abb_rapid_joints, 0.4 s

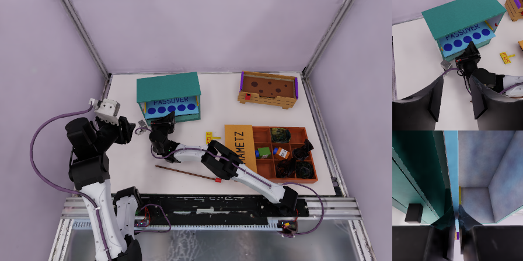R joints 64 161 122 40 67 -90, 411 171 99, 100 -4 -1, 1 0 100, 6. L joints 19 38 60 -44 34 13, 226 289 320, 91 -28 -32, -29 -96 0, 43. Camera -159 29 954, 49 3 -87, 1 -100 -2
T_ROB_R: MoveAbsJ [64.4,161.5,121.7,39.6,67.2,-90.0], vmax, fine, tool0;
T_ROB_R: g_MoveTo 6.0;
T_ROB_L: MoveAbsJ [18.7,38.3,60.1,-44.2,33.9,13.1], vmax, fine, tool0;
T_ROB_L: g_MoveTo 43.1;

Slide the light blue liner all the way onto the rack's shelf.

T_ROB_R: MoveAbsJ [62.1,163.8,126.8,36.9,63.5,-90.1], vmax, fine, tool0;
T_ROB_R: g_MoveTo 0.0;
T_ROB_L: g_MoveTo 43.9;
